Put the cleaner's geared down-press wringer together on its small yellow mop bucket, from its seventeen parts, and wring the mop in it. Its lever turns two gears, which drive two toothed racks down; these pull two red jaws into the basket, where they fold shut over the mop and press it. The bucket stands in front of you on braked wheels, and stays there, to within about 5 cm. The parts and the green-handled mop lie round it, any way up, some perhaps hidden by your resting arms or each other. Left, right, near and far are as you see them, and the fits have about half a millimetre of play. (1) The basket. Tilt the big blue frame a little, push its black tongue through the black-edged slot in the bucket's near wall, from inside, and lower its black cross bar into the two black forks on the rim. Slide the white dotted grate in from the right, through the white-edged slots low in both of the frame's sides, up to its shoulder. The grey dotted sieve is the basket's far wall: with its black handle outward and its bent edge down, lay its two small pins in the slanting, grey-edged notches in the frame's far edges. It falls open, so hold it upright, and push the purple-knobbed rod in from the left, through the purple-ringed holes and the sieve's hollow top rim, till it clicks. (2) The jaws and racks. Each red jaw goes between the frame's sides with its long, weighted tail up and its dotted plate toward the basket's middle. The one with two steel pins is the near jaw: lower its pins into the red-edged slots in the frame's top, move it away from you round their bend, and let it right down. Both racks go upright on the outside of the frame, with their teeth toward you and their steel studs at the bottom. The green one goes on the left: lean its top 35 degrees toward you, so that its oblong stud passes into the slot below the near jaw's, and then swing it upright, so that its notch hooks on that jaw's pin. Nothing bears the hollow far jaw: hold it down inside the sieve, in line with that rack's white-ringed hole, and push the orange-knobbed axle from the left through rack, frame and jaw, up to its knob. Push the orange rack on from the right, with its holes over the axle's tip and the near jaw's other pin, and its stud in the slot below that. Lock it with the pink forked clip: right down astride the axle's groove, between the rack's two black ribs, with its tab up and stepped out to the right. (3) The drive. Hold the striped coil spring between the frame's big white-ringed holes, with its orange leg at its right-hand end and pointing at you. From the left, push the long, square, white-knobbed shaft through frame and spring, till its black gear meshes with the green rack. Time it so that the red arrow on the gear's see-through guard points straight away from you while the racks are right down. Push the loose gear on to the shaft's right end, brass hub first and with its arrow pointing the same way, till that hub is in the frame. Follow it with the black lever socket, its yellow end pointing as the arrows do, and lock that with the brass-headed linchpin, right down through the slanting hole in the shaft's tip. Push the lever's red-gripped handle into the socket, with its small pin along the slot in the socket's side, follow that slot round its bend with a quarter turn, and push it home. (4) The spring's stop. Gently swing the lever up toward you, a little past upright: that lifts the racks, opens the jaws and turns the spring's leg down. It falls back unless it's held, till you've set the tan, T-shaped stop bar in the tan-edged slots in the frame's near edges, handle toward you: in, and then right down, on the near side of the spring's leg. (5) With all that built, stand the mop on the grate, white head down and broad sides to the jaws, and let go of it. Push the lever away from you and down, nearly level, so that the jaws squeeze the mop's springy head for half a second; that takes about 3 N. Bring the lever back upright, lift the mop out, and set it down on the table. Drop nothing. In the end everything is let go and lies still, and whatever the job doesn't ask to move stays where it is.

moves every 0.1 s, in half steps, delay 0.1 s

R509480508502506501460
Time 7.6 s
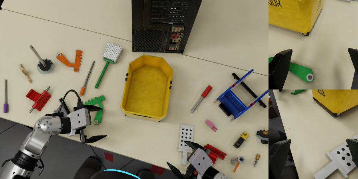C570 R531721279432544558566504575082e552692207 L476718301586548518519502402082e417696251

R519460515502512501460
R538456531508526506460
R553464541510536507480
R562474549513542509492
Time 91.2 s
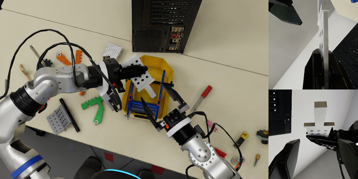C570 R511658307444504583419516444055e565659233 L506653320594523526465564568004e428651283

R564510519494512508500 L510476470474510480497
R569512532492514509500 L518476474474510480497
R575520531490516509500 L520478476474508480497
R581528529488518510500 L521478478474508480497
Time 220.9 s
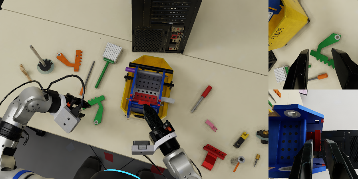C570 R507682304450505586500400506016e562682233 L464708308563578503439551439033e414678267

R529446492499506484500e512462484 L502530520494506531500e522484542
R513440502501504483500e505476505 L501522518496506530500e521478538
R513432515502506479500 L501520518496508530500
R518432520501508475500 L508516521499508527500
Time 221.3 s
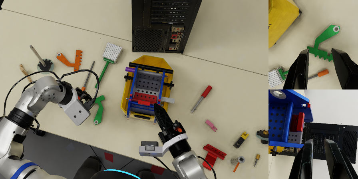C570 R513672304456512589488401507016e564674230 L466712312547588498428537441033e419676276

R527440523496510478500 L504514522500510529500
R535442529492514479500 L503510524502510530500e536482538
R535446528493514483500 L505506524501510527500e533476534
R547468526484520496500 L501514525501512531500
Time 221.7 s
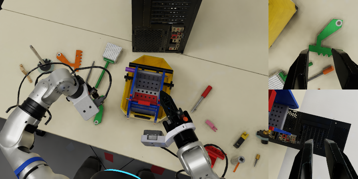C570 R517660308463518591474404508016e565666235 L468714316532594495419525447033e426675283

R562484528477526507500 L506518527500514535500
R570512526475526513500 L507530525502512529500
R569536522476522517500 L499540519504506520500
R557544517482516516500 L498540513503504512500e515492510
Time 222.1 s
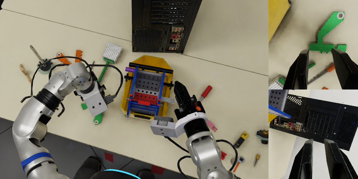C570 R527660312475530592479406525016e565663237 L469718319517598491413511453033e433674288

R548540515487512514500 L501520510506504507500e509480508
R546546516487510514500 L500506506
R549552517487508514500 L505498503
R546552516489508513500 L510492506
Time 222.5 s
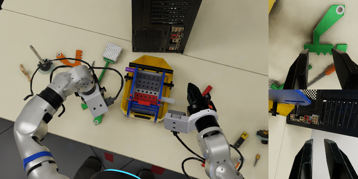C570 R536670315480539590490408538016e565666234 L468724319511599492411506454033e434673289

R540550516489506513500 L509490508
R531544514491504511500 L510488507e504476505
R526536511493502510500 L507492504e504476505
R521528509494502508500
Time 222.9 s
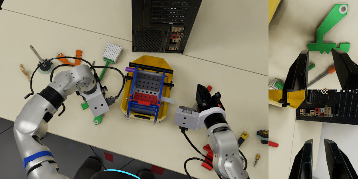C570 R543680317482545588498411545016e565669233 L469722320512599494411508455033e435672289

R516520506496502507500 L498504499
R512514505497502505500
R507512504e499516502
R508508506499500504500e497514503
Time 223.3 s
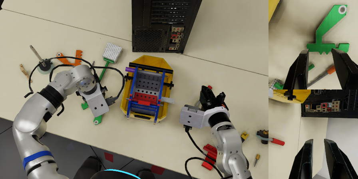C570 R547685318482548586502413549016e565671233 L469723320512599493411507455033e435670290

R510504506 Le503482503
R512498507502500501500 Le502480501
R508500506502500501500 L497502497
R505496505 L497504497
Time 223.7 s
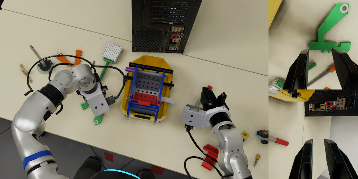C570 R548689318482550585504414551016e564673234 L469722320512599494411508455033e435668290

R501494504
R499494502
R499492502
R499492502
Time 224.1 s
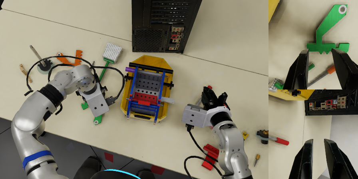C570 R549689319482550585505414551016e564673234 L469723320512599493411507455033e435668290

R499492502
R501492502
R501494502
R501494502
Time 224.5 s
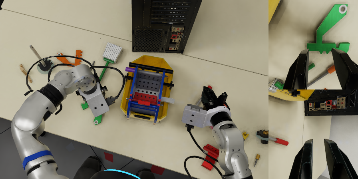C570 R549689319482549585505414551016e564673234 L469722320512599493411508455033e435668290

R501494502
hold
hold
hold
